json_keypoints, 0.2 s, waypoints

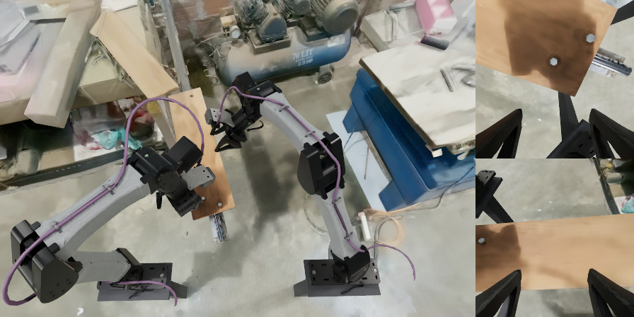R 376 58 882, -24 75 -62, 97 24 -9, 62. L 187 135 883, 8 -12 -99, -82 -57 0, 63. Camera -90 -15 1625, 47 1 -88, -2 -100 -2
{"right": {"points": [405.2, -31.4, 956.4, 336.5, 48.4, 885.7, 415.7, 67.7, 878.0]}, "left": {"points": [177.6, 149.8, 1002.1, 153.2, 111.8, 883.5, 221.1, 158.8, 883.3]}}

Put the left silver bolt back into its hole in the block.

{"right": {"points": [401.9, -31.5, 978.4, 333.5, 52.7, 912.5, 413.5, 74.7, 909.8]}, "left": {"points": [179.9, 148.6, 1004.2, 158.6, 105.6, 886.6, 227.2, 152.4, 886.4]}}
